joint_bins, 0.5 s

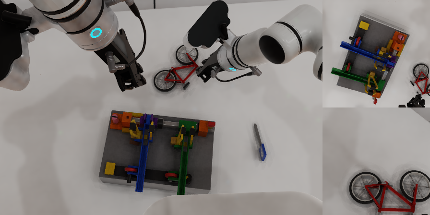R joints 57 103 -126 -44 58 44 -15, 512 -107 47, 41 22 -88, 71 -69 16, 17. L joints -76 -85 -78 -83 -80 102 -342, 361 44 290, 9 -28 -95, 99 16 5, 14. Camera 87 33 753, 42 -4 -91, -10 -100 0

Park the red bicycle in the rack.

134 135 130 147 132 122 119 0 128 128 128 128 128 128 128 55
